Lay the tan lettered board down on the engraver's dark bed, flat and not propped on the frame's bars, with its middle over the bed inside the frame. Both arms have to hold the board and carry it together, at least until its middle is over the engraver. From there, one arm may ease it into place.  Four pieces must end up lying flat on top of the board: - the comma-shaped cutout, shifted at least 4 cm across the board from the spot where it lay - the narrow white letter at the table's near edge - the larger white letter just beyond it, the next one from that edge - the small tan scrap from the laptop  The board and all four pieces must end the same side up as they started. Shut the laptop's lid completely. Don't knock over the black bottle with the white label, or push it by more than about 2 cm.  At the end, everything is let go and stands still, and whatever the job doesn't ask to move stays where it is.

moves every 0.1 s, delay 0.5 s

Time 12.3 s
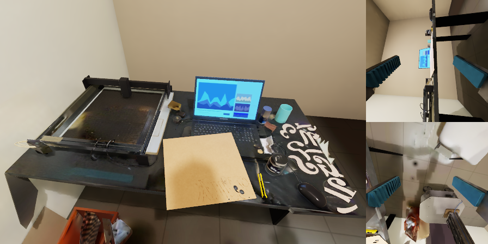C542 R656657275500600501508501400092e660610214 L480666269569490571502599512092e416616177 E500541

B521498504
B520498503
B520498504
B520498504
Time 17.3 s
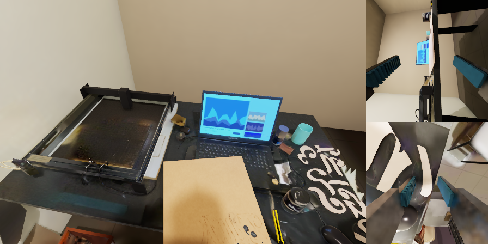C541 R653668278500600500509500400039e657611213 L479666270569490572502599512092e416615178 E500541

hold
hold
R500501501
R500502500
hold
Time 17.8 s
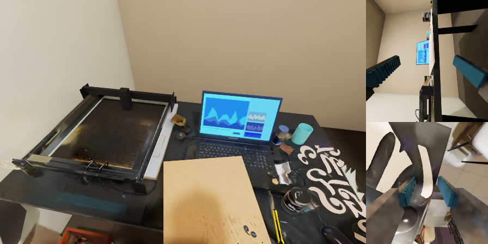C541 R653668279500600501509501400039e656611213 L479666270569490572502599512092e416615178 E500541

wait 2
R500499500
R500498500
hold
R500501500500500500493
R500501500500500500493
R500501500500500500486
R500500500500500500486
R497479501500500500486
R495459502500500500487
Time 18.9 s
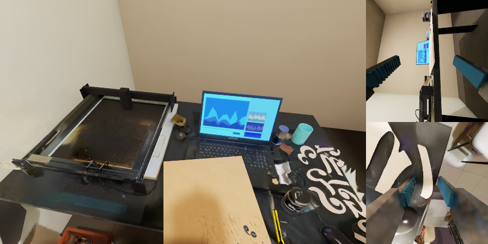C541 R653669279500600501509501400036e656611213 L479666270569490572502599512092e416615178 E500541

R485460508501493499488
R474466513501486499493
R468470515501484499493
R466471518501484499493e513483540
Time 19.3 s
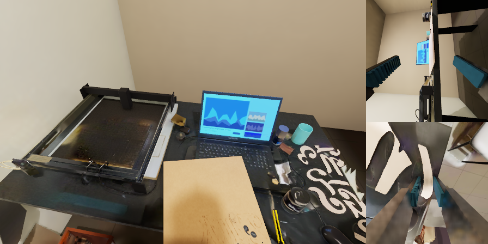C541 R653666278500600500509500400021e657610215 L479666270569490572502599512092e416615178 E500541

R465472518501484499490e512478545
R467470518502484498490
R466470518502484498490
R464470520502483499490e493482557
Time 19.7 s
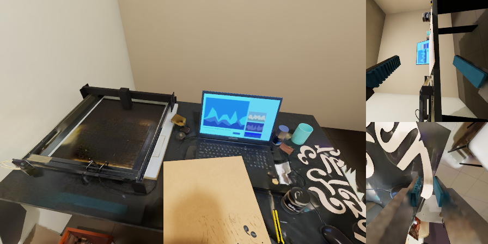C541 R644651282501600501522501402021e661608225 L479666270569490572502599512092e416615178 E500541

R464470520502484499490e493474554
R465470519502484499490
R465470519502483499490
R464470519502484499490e480469549
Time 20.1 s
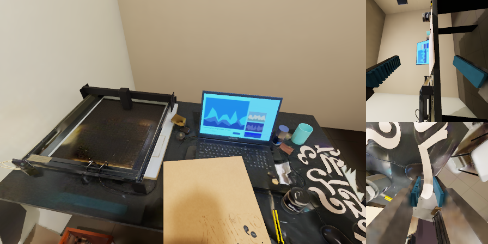C541 R628637290503600503547501412021e662600249 L479666270569490572502599512092e416615178 E500541

R479482511502491499490e492476525
R495495503
hold
hold
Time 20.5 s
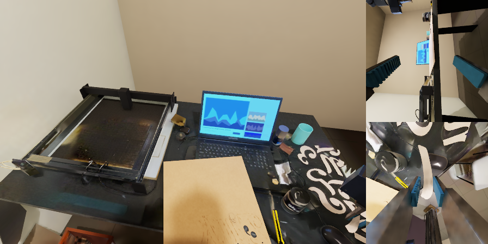C541 R614626297503600505566502425021e658594269 L479666270569490572502599512092e416615178 E500541

hold
R496502502499499501490e498501501
R486504508498498503490e492503506
R473508516497496505490e484506513
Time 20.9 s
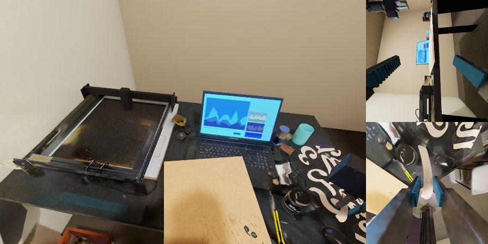C541 R607620300504600507574502432021e653587280 L479666270569490572502599512092e416615178 E500541

R461512523496494506490e475508518
R451517528496493506490e467510521
R443522532496492506490e460512523
R437527534496491505490e453512522
R433531533498490504490e448511520
R432535531500489502490e444511516
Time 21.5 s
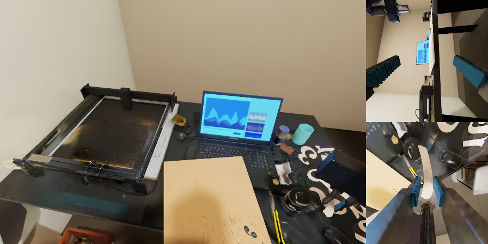C541 R596623307497600503578504437022e646589285 L479666270569490572502599512092e416615178 E500541

R434537527502488499490e441509512
R435537523503487498490e439507508
R439536521505486497490e440505503
R447533518507486495490e444503499
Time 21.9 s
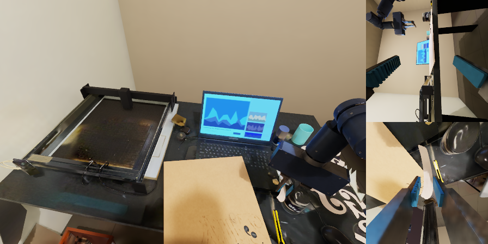C541 R573633320490599497585507447022e630593293 L479666270569490572502599512092e416615178 E500541

R455527515507487494490e449501496
R461521511507488494490e456499494
R469515509507489495490e465499493
R477509506505491497490e475500494
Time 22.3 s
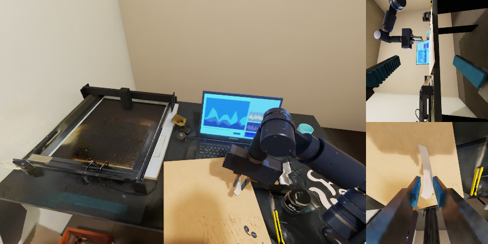C541 R542651333493600499594507467022e603597298 L479666270569490572502599512092e416615178 E500541

R487505503503496498490e486500496
R496502501e495500499
hold
hold
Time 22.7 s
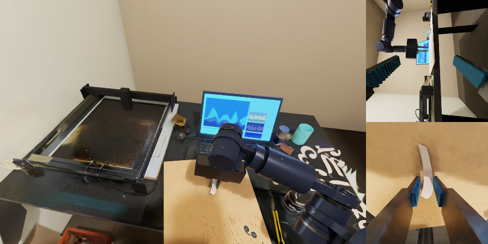C541 R527660338500600508599502484022e585597297 L479666270569490572502599512092e416615178 E500541

hold
hold
R500500500500500500540
R500499500500500500540
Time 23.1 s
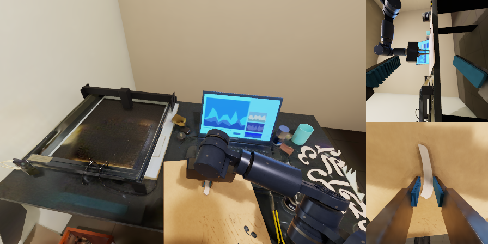C541 R522662339502599512599499490022e579597295 L479666270569490572502599512092e416615178 E500541

R507485497500503500540
R514471493500505501534
R524469491500509501519
R533472490500514501500e515512497
R535473489500515501500e514514495
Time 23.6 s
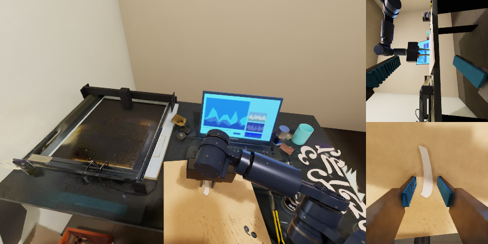C541 R522662339502599512599499490058e580597296 L479666270569490572502599512092e416615178 E500541

R534474488499515501500
R535474489500514501500
R536474489500514501500
R536474488499514500500
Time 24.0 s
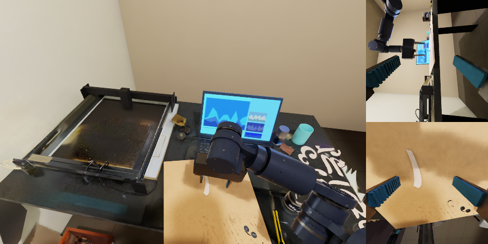C541 R530651336502599512598500478092e585597297 L479666270569490572502599512092e416615178 E500541

R536474489499515501500
R535474489500515501500
R535473489500514501500e536480512
R535473489500514501500e548470515
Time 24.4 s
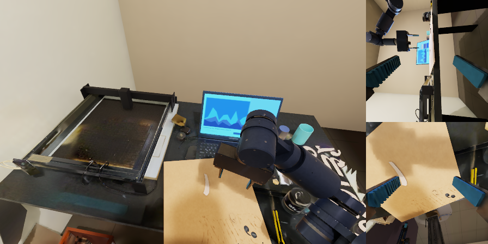C541 R545639331503599511590502456092e591601296 L479666270569490572502599512092e416615178 E500541

R539472491500514500500
R538473490500514500500
R536473489500515501500e543468503
R520485493500508500500e526480501
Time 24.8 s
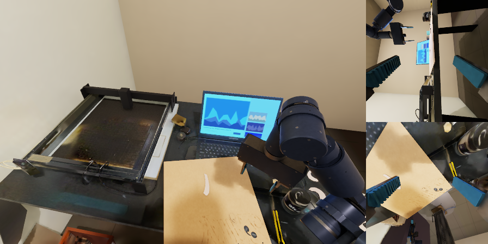C541 R561628326504600509577503436092e599600297 L479666270569490572502599512092e416615178 E500541

R505496499
hold
hold
hold
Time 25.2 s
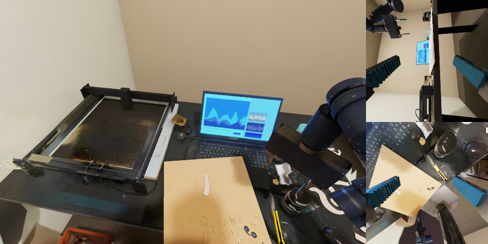C541 R576616321505600507560503420092e616588301 L479666270569490572502599512092e416615178 E500541

R501501502500500501500e502503499
R502502506501503504500e503508496
R504504511502508508500e505516493
R509507516502512510500e507523489
R516510519502516511500e508528485
R525514521503520512500e509532480
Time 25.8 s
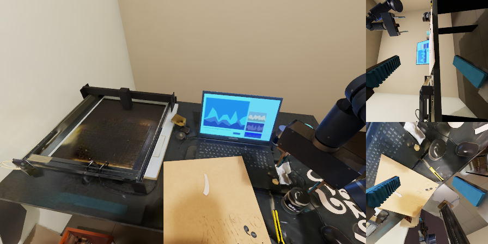C541 R580613320505600508557503418092e622584301 L479666270569490572502599512092e416615178 E500541

R537520520502524512500e510536475
R550527516500528511500e510537471
R561534508499530509500e509536467
R572539497497532506500e509535463
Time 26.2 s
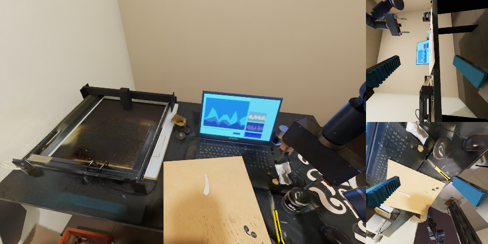C541 R582615326494599511545512411092e624592297 L479666270569490572502599512092e416615178 E500541

R579545484495533503500e508532461
R581548470493532501500e507529459
R581549455491532499500e507526458
R576546445490530497500e505522459
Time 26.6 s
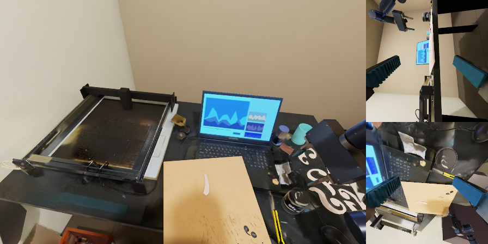C541 R600624334482597518505519402092e628606286 L479666270569490572502599512092e416615178 E500541

R567540439489526496500e504517463
R555533439489522496500e503513468
R543525445491518496500e502510473
R530517457493513497500e501506480
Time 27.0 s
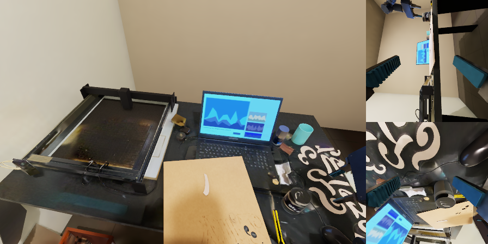C541 R634644325487598518457511410092e631620269 L479666270569490572502599512092e416615178 E500541

R517509475496507499500e501503489
R506503491e501501496
hold
hold
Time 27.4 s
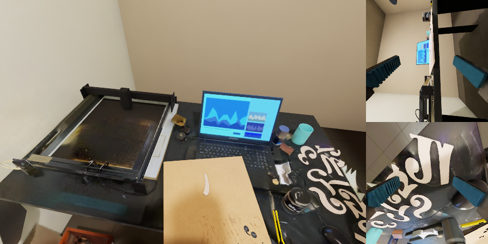C541 R663661298498600504425502434092e633627254 L479666270569490572502599512092e416615178 E500541

hold
hold
R500501500
R500502500
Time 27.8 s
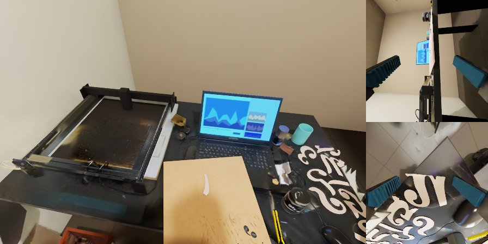C541 R668664291499600501421500438092e633628250 L479666270569490572502599512092e416615178 E500541

R500502500
R500503500
R500503500e506499492
R500503500e507498491
R501503500
R500502501
R500502500
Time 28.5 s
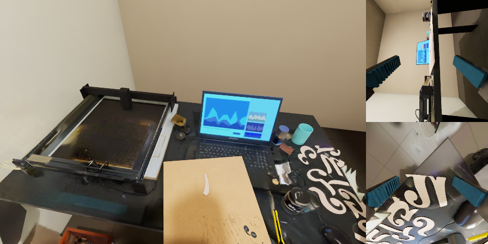C541 R668664291500600501421500438092e634629249 L479666270569490572502599512092e416615178 E500541

R500502500
R500502500499501500500e507498492
R500503500e508498490
R501503500
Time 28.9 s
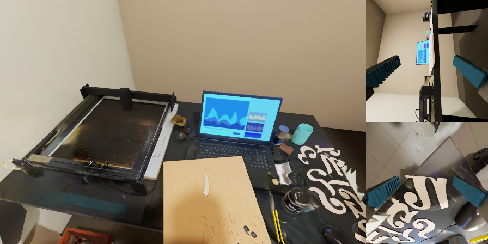C541 R668665291500600501421500439092e635628247 L479665270569490572502599512092e416615178 E500541

R500502500
R500502500
R500503500
R500503500e506498491
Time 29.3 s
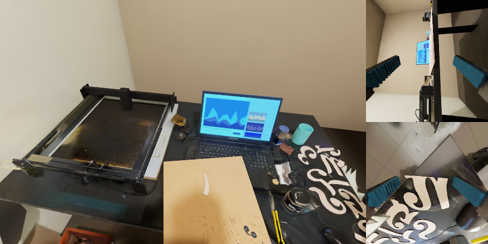C541 R668666291500600500420500439092e636628245 L479665270569490572502599512092e416615178 E500541

R500503500e508497490
R501503500
hold
R500501500
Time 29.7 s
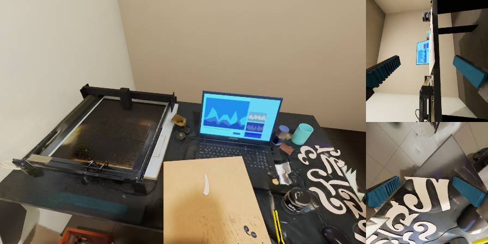C541 R668667291500600500420500439092e637628244 L479665270569490572502599512092e416615178 E500541

R499502500
R500502500e506497491
Re508496490
R501501499
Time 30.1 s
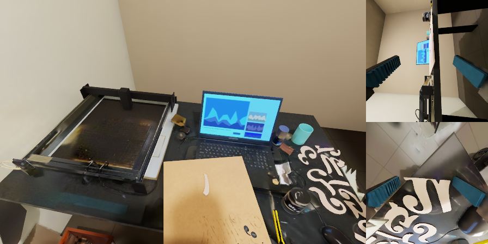C541 R668668291500600500420500439092e639627242 L479665270569490572502599512092e416615178 E500541

hold
R499501500
R500501500
R500502500e506497493
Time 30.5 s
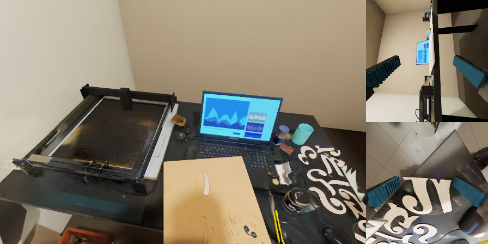C541 R668669291500600500420500439092e640626240 L479665270569490572502599512092e416615178 E500541

R500500500
R500500500
R499500500
R500499500
hold
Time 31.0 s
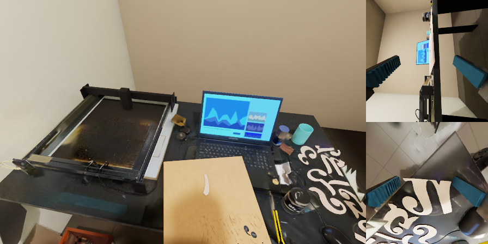C541 R669669291500600500420500439092e641626239 L479665270569490572502599512092e416615178 E500541

R500499500500500499493
R500499500501500499493
R500500500501500500486
R499500500500500500486
R497479502500500500486
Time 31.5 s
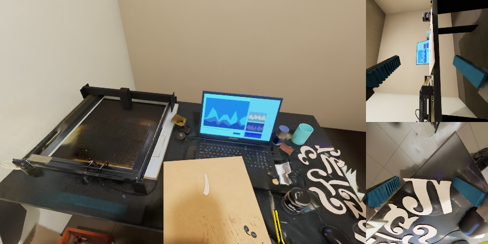C541 R669669291500600500420500439092e643625238 L479665270569490572502599512092e416615178 E500541

R495459503500500500493
R485459509500493499493e516485516
R475466515500486499493e515485516
R469470518500484499490
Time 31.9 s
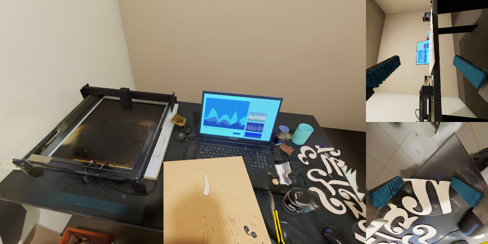C541 R668669291500600500421500439084e643625238 L479665270569490572502599512092e416615178 E500541

R467471519501484499490
R466471520501484499490e518476519
R466471520500484499490e520471520
R466472519500483499490
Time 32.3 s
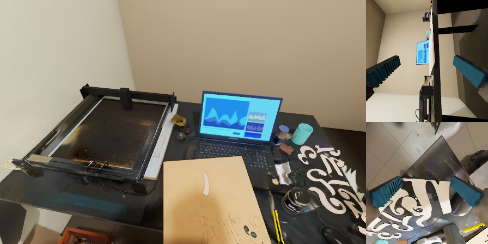C541 R663655294501600500425500434085e647621244 L479666270569490572502599512092e416615178 E500541

R466472519501483499490
R466471520501484499490e505469531
R467470520501484499490e502467533
R467471520500483499490
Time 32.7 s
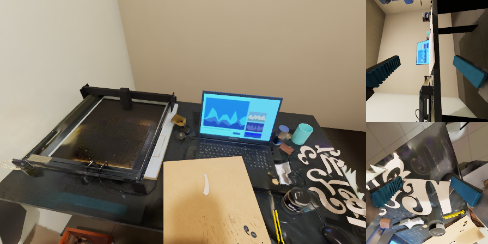C541 R647640303502600500445501416084e652611256 L479666270569490572502599512092e416615178 E500541

R466471520500484499490
R480484512501491499490e495481519
R495497503
hold
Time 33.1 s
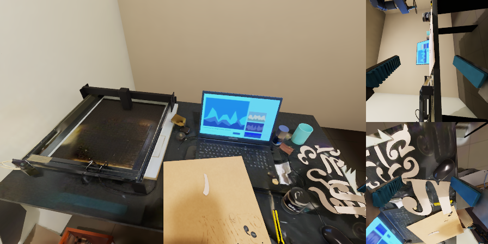C541 R632627311504600502468503405084e654599270 L479666270569490572502599512092e416615178 E500541

hold
hold
R498501501e499501500
R494503505500497501490e497501503
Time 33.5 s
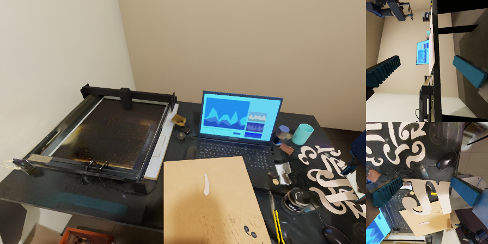C541 R623620317505600503482504402084e652591279 L479666270569490572502599512092e416615178 E500541

R488505509499493502490e493502506
R482508514499490503490e489503509
R476511518499488504490e485505511
R471513520498486504490e481505513
R467515523499483504490e478505515
R463518525500481504490e476506515
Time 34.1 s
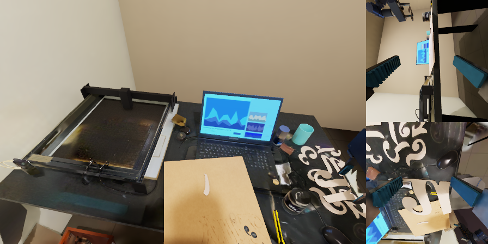C541 R621621318503600502488503401084e650592281 L479666270569490572502599512092e416615178 E500541

R460520525500480503490e473505515
R458521526500479503490e470505515
R457522525501478502490e468505515
R457523524502477501490e466504513
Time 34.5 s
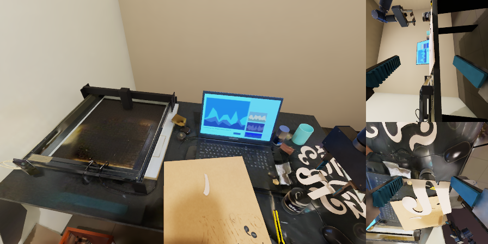C541 R611626326498600501507501400084e644593285 L479666270569490572502599512092e416615178 E500541

R456523524503476501490e465504512
R457523522503475500490e464502511
R458522520503475498490e464501509
R460521518504476497490e464501507
